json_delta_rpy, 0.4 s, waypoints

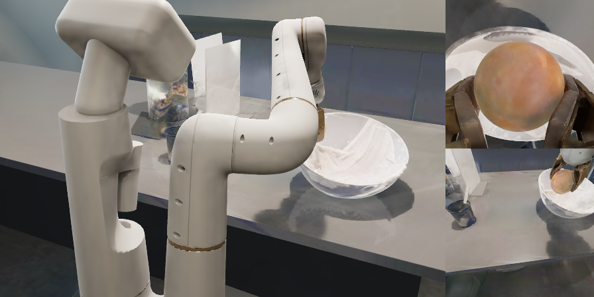R 574 -185 187, 30 -5 -95, 74 65 20, 79. Camera -541 -582 645, 78 47 -40, 52 -86 0

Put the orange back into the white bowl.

{"arm": {"position": {"x": 38.7, "y": -53.0, "z": -9.0}, "rotation": {"roll": 0.2, "pitch": 0.0, "yaw": -0.5}, "grip": 0.22}}
